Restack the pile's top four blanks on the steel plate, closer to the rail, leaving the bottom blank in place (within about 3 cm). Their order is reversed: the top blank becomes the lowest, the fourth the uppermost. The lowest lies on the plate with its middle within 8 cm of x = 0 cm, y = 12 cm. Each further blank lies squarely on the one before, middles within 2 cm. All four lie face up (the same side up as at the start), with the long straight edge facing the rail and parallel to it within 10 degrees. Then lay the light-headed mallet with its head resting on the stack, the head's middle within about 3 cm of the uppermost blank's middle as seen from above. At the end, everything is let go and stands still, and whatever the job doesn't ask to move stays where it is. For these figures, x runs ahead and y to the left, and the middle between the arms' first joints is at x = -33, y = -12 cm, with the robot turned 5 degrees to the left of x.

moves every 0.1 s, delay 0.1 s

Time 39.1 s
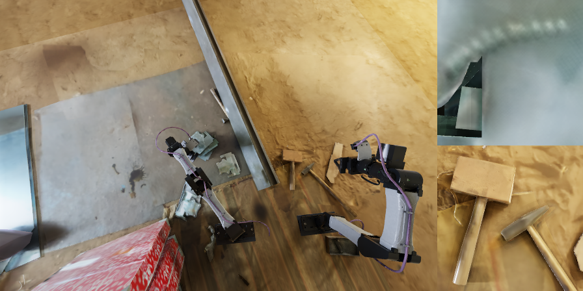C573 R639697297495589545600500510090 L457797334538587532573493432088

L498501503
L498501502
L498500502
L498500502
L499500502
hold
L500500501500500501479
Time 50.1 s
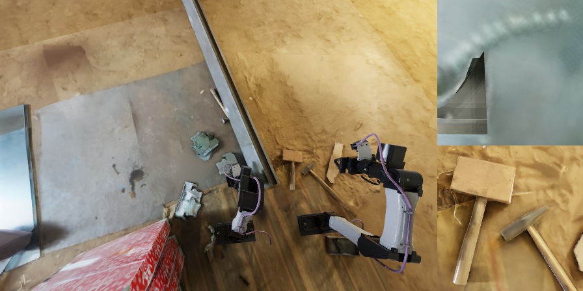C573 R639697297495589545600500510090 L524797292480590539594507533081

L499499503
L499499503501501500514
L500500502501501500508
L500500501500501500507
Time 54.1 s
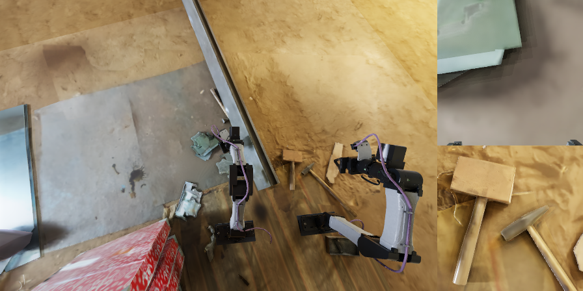C573 R639697297495589545600500510090 L506776341470590531583509555041

L481498515495491502500
L481499520496491503500
L482499515497491503500
L483500509496492503500
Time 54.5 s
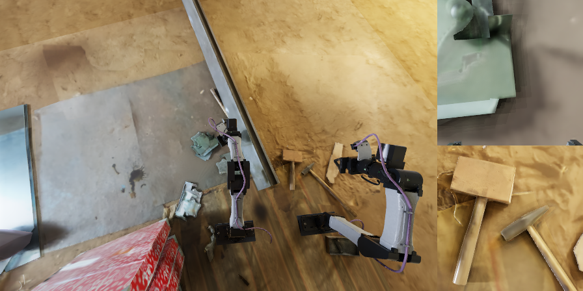C573 R639697297495589545600500510090 L502775350468590528580510559041

L485502505496494502500
L487503504497495502500
L488504502498496502500
L489504502498497502500
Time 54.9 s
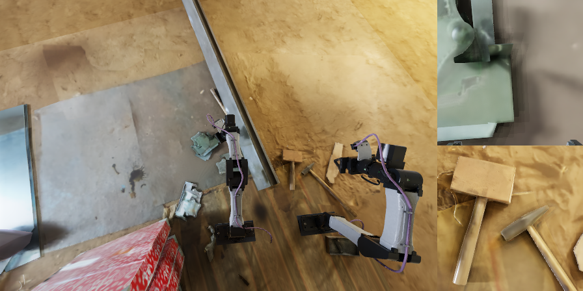C573 R639697297495589545600500510090 L500776353467591525578511562041

L489503504499497502500
L488503506500497502500
L489503506500497502500
L490502503499497502500
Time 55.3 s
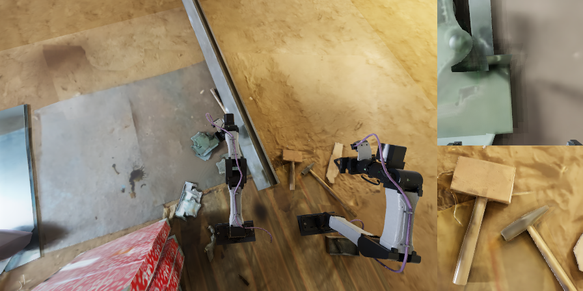C573 R639697297495589545600500510090 L499777355467591525577511562041

L492501500499498502500
L493500498499498502500
L493499498499498502500
L493499498500498502500
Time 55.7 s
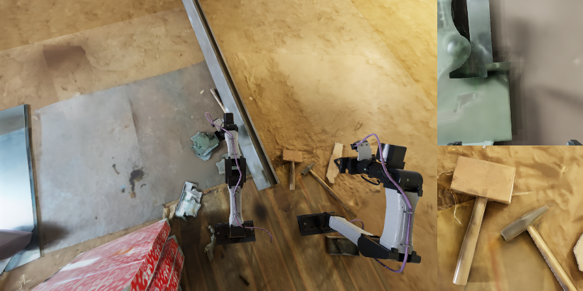C573 R639697297495589545600500510090 L498778356467591524577512562041

L493499499500498502500
L493499500500498502500
L494499500
L497499500
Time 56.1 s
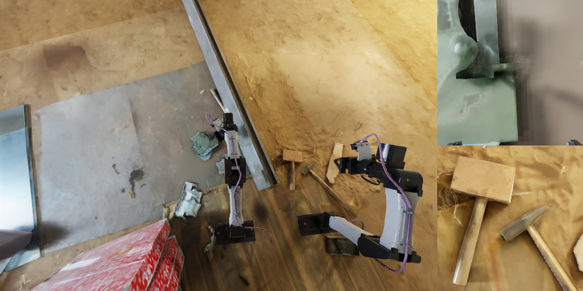C573 R639697297495589545600500510090 L497778356466591523577513563041

hold
hold
hold
hold
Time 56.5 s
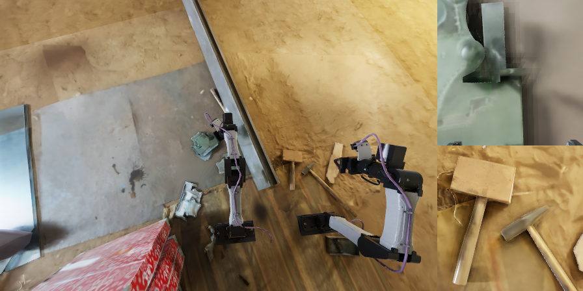C573 R639697297495589545600500510090 L496778356465591523576514564041

L495513505501499502500
L490524509502499504500
L491524508502499504500
L489525508502499504500
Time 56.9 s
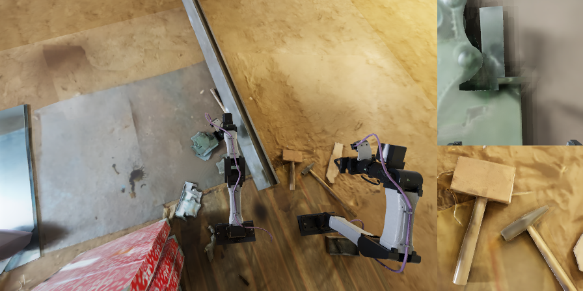C573 R639697297495589545600500510090 L495782356463590523575515564041

L488518511503499504500
L488511513504499503500
L489510512504500502500
L491509509503501502500
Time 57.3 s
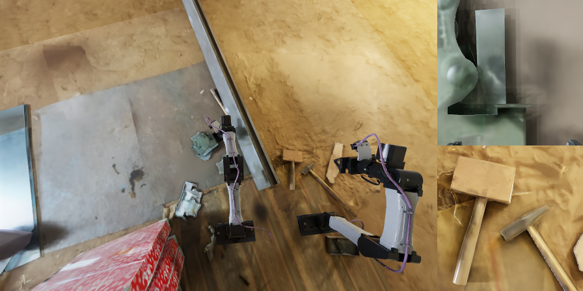C573 R639697297495589545600500510090 L492790358460589522574517566041

L492508509
L494505508
L495504508
L495504507
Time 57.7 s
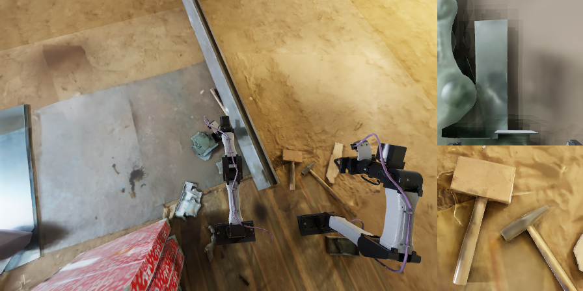C573 R639697297495589545600500510090 L491793359459588523573517566041

L494505508
L494506506
L495506505
L496503504
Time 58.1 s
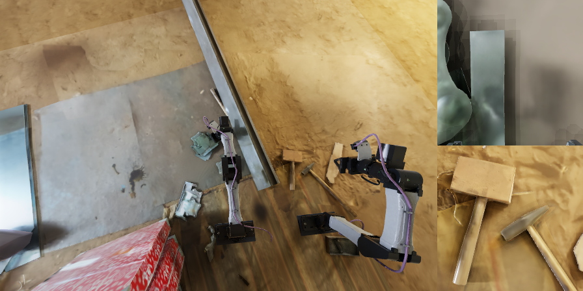C573 R639697297495589545600500510090 L489795360459588523573516567041

L498500505
L498498505
L498498505
L498499504
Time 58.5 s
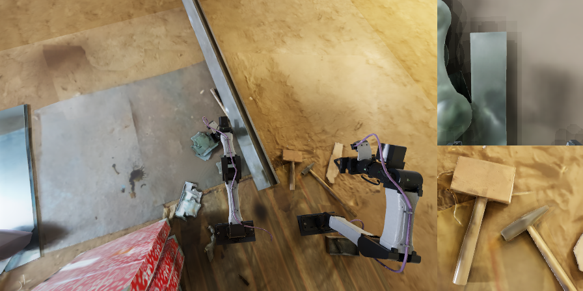C573 R639697297495589545600500510090 L489796360459588523573517566041

L499499504
L499499503
L499500502
hold
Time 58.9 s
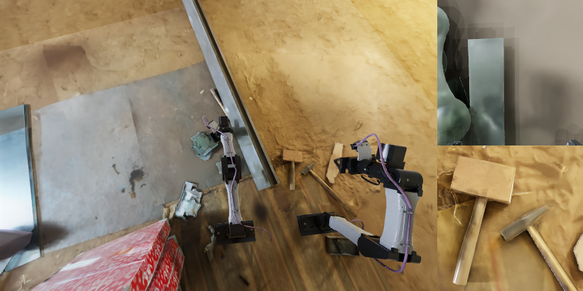C573 R639697297495589545600500510090 L489795361459588524574517566041

hold
hold
hold
hold
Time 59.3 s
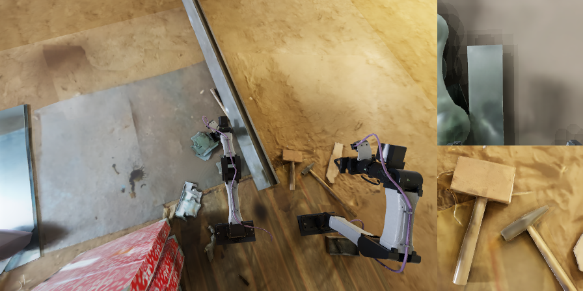C573 R639697297495589545600500510090 L488795361459588525574516565041

L501501499499499499460
L501501499499499499460
L501500499499499499480
L501500498499500499484
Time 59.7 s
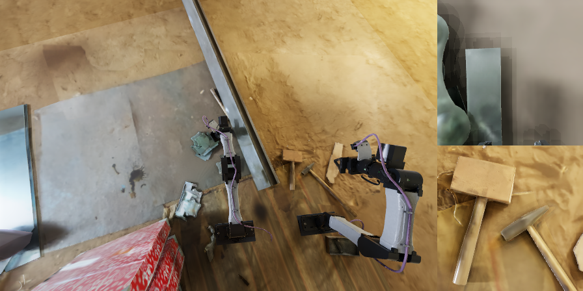C573 R639697297495589545600500510090 L488795362458587525574516565016

L501500498499500499484
L501500498499500499484
L501500498
L501500498
hold
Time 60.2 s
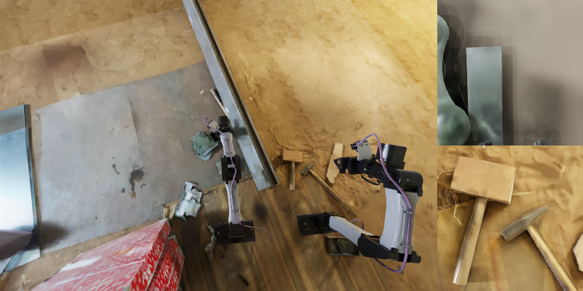C573 R639697297495589545600500510090 L488795361459588525574517565016

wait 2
L501484497
L502468496
L504461490501495500490
L506454487503490501490
